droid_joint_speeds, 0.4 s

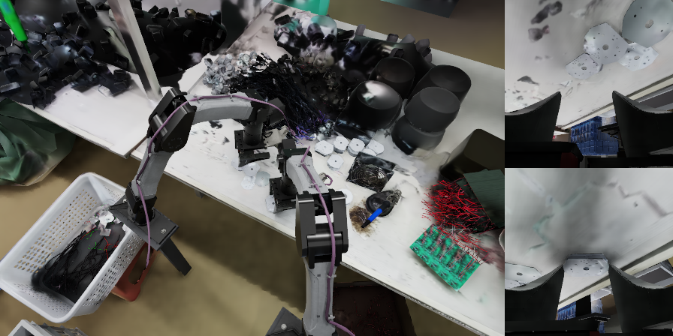R joints 41 130 99 -61 0 86, 293 -2 15, -2 -1 -100, -70 -71 2, 63. L joints -22 124 99 -68 -2 22, 350 186 61, -3 5 -100, -70 -72 -1, 74. Camera -92 -187 908, 43 31 -85, 59 -81 0

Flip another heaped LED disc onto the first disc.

[0.00, -0.02, -0.02, 0.02, 0.00, 0.00, 0.05, 0.00, 0.00, 0.00, 0.00, 0.00, 0.00, 0.15]
